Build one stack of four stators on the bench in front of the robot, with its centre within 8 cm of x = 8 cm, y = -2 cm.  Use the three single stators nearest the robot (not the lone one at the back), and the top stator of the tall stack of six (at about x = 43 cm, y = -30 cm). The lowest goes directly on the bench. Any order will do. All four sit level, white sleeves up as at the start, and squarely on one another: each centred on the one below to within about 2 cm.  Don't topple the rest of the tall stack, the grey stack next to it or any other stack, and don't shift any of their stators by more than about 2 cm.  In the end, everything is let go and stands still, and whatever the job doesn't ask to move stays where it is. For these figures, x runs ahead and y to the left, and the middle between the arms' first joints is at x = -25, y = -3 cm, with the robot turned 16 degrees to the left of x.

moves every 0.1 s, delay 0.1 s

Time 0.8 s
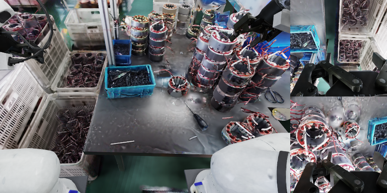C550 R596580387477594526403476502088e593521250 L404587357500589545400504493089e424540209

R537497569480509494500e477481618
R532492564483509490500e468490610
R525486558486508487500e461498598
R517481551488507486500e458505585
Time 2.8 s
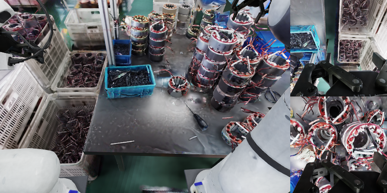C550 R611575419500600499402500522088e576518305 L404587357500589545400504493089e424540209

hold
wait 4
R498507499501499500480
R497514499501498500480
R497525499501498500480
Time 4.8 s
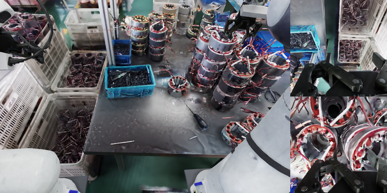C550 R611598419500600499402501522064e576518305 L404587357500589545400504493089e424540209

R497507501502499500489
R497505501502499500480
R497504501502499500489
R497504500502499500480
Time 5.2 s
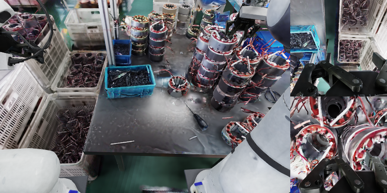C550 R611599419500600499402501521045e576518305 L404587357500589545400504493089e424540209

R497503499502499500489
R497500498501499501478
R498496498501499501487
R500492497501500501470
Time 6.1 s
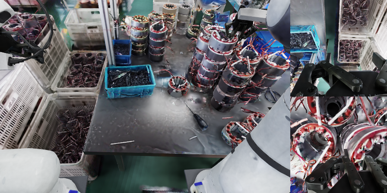C550 R610601419501600500402501520025e576517305 L404587357500589545400504493089e424540209

R482439486501494501490
R467430479502492501490
R469437482503494501490
R465449478504496502490
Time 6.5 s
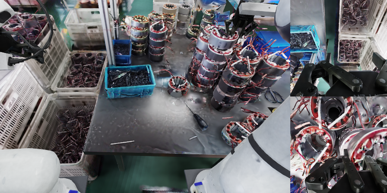C550 R605594416502600497401503514025e577516302 L404587357500589545400504493089e424540209

R466464476504497502490
R465475471504496502490
R471479475503497502490
R470482476504497502490
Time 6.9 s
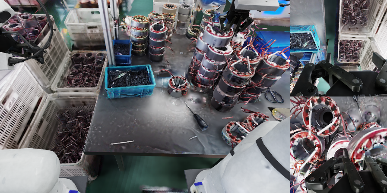C550 R593590409502600496400502507025e584515292 L404587357500589545400504493089e424540209

R469483477504497502490
R466484476505497502490
R472482481505498502490
R471485481506498502490
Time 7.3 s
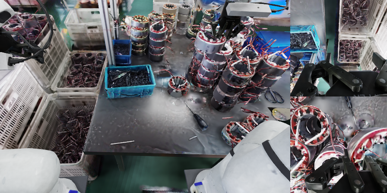C550 R583593401501600495400501502025e588515285 L404587357500589545400504493089e424540209

R471487481506498501490
R469491479506497501490
R475488484506498501490
R475491484506498502490
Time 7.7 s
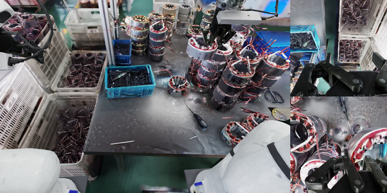C550 R575597396502600496400501497025e591515281 L404587357500589545400504493089e424540209

R475494484506498502490
R473498483505497502490
R479494487505498501490
R478497487505498501490
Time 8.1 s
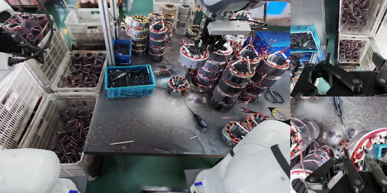C550 R567603390501600496400501492025e593515278 L404587357500589545400504493089e424540209

R478499488506498501490
R475502487506498502490
R480497490505499502490
R479498489505498502490
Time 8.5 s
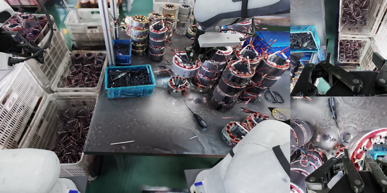C550 R560611385501600496401501488025e593515276 L404587357500589545400504493089e424540209

R478499490505498502490
R475503489506497502490
R480497492505498502490
R479499491505498501490
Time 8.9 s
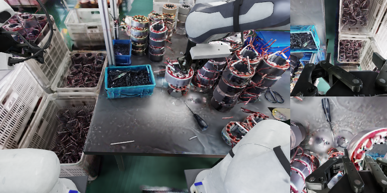C550 R553619380501600496401501483025e593515276 L404587357500589545400504493089e424540209

R478500492505498502490
R474503491505498502490
R479498495505499502490
R477501494505498501490
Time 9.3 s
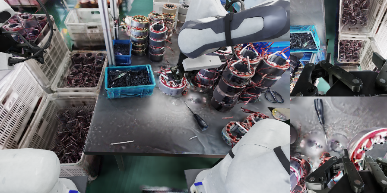C550 R546627375501600496402500478025e593515277 L404587357500589545400504493089e424540209

R476503495504498501490
R473507495504497501490
R478503499504498501490
R477507500504499501490
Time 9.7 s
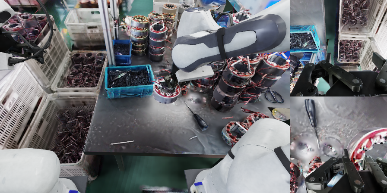C550 R539634369500600497404500473025e592515278 L404587357500589545400504493089e424540209

R475511501503499501490
R472516500503498501490
R476510502
R476515503502499500490
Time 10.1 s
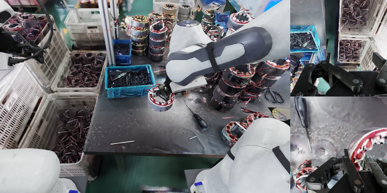C550 R534642364501600499405500468025e589515280 L404587357500589545400504493089e424540209

R477518504502500501490
R478517506502500502490
R479523506
R481528507
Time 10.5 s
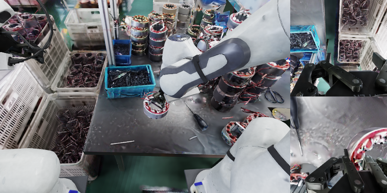C550 R529651361501600499406501465025e582514286 L404587357500589545400504493089e424540209

R485519510
R488522512
R490522514
R491515515502501502490
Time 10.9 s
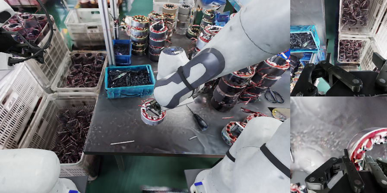C550 R527662359502600499406501465025e573514292 L404587357500589545400504493089e424540209

R493512514
R493509514
R492507515501501503490
R492506515501501503490
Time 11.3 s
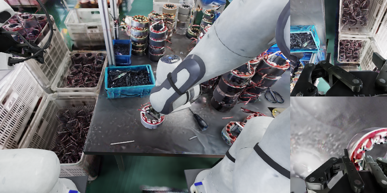C550 R527669359502600499406502465025e564516297 L404587357500589545400504493089e424540209

R492501515502501503490
R491499516502501502490
R490497515502501503490
R489497515501501503490
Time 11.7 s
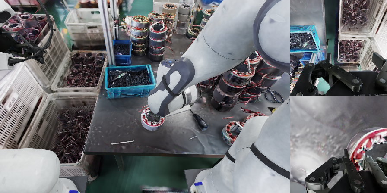C550 R527673359502600499406502466025e560517299 L404587357500589545400504493089e424540209

R489497515502501503490
R489498515502501503490
R489498515502501503490
R489498515
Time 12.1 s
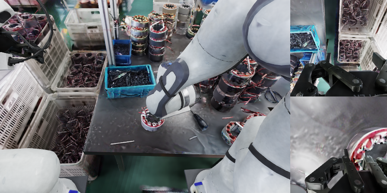C550 R527675359502600499406502466025e557518300 L404587357500589545400504493089e424540209

R490499515
R490496516
R492495515
R493495514
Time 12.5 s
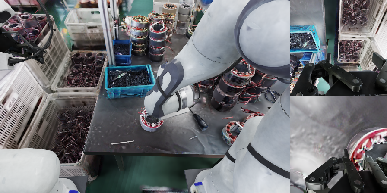C550 R526676360501600500406501466025e555519301 L404587357500589545400504493089e424540209

R493495514
R493495514
R493495514
R494495513
R496495510
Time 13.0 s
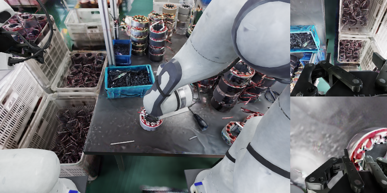C550 R525676361501600500406501466025e554519301 L404587357500589545400504493089e424540209

R498496506
R500496501
R500497497
R500498496
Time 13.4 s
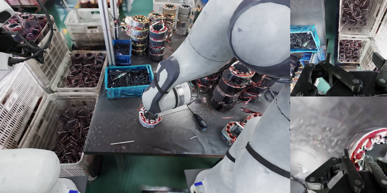C550 R525676364500600501406500467025e554519302 L404587357500589545400504493089e424540209

R499498496
R499497497
R499497498
R499497498
R499497498
R499497498500500500540
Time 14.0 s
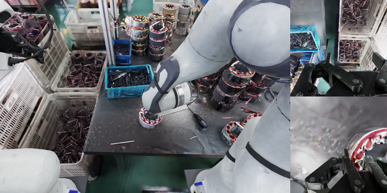C550 R525676364500600501406500467025e554519302 L404587357500589545400504493089e424540209

R499497498500500500540
R499497498500500500540
R502499496499500500534
R508497494498500498522
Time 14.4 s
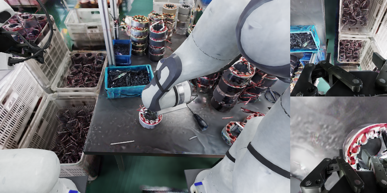C550 R522673365497600502406498467052e556518301 L404587357500589545400504493089e424540209

R511492494499500496510
R510481495499500496500
R506470494
R504458496500507499500
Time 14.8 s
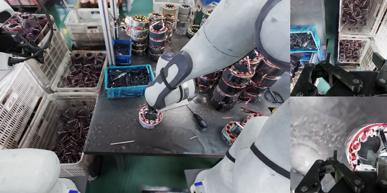C550 R524668365499600501406500466068e562517298 L404587357500589545400504493089e424540209

R504449501500514500500
R508457514500517500500
R514467528500518499500
R518479538500517498500
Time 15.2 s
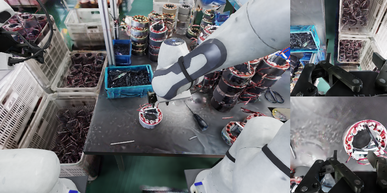C550 R524653366497600500403497477068e576514291 L404587357500589545400504493089e424540209

R521494546500517496500
R520505549500517495500
R518513552499518494500
R512519540499514494500
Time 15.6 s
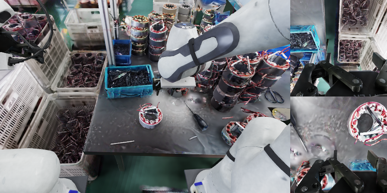C550 R530645376494600501400494493068e580514290 L404587357500589545400504493089e424540209

R512522543499514493500
R513524546499515493500
R515523552499517493500
R513521543499513493500
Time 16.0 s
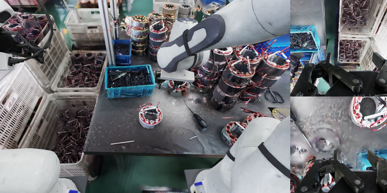C550 R533646386494600501400494506068e574515294 L404587357500589545400504493089e424540209

R514522545498513493500
R514522547498514494500
R516522553498516494500
R514522543499512494500
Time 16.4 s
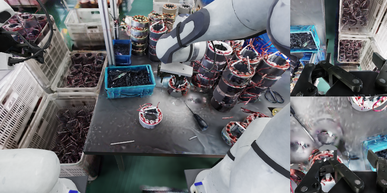C550 R536646397495600501402495520068e567516300 L404587357500589545400504493089e424540209

R513523542499511494500
R511524539499510494500
R510523537498511494500
R510523535498510494500
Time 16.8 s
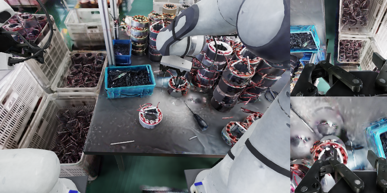C550 R540646407495600502405495530068e561519306 L404587357500589545400504493089e424540209

R509523532498509495500
R506523525498507495500
R505524521498506495500
R503523519499505495500
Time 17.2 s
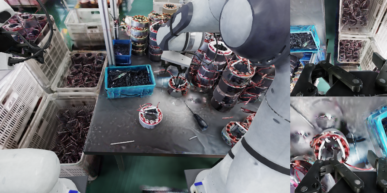C550 R543647414496600501407496537068e558521310 L404587357500589545400504493089e424540209

R503523518499505495500
R503523518499505495500
R503523519498505495500
R503524519498505495500
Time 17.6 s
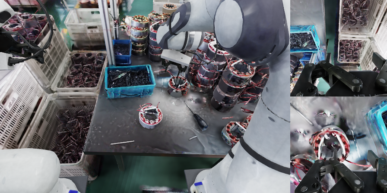C550 R544647416496600502408496540068e556522312 L404587357500589545400504493089e424540209

R503524517498505496500
R502524514498504496500
R501524511498503495500
R500524509499502495500
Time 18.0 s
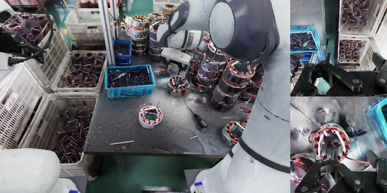C550 R544647419496600502410496543068e555523314 L404587357500589545400504493088e424540209

R499523509499502496500
R499523509499502496500
R499523508499501496500
R501523505498501496500
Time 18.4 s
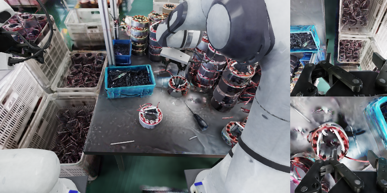C550 R544647420497600502410496544068e554524315 L404587357500589545400504493088e424540209

R504520502498501496500
R505515500499500497500
R504507499
R502500499
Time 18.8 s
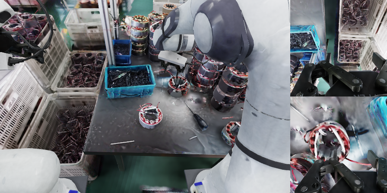C550 R544653421501600500410501544068e550527318 L404587357500589545400504493088e424540209

R500496498
R500495498
R499495497
R499496496
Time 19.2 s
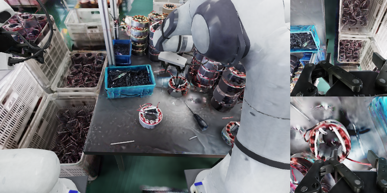C550 R545654422501600500410501544068e550528319 L404587357500589545400504493088e424540209

R499496496
R499496496
R499497496
R500499495
R500501495
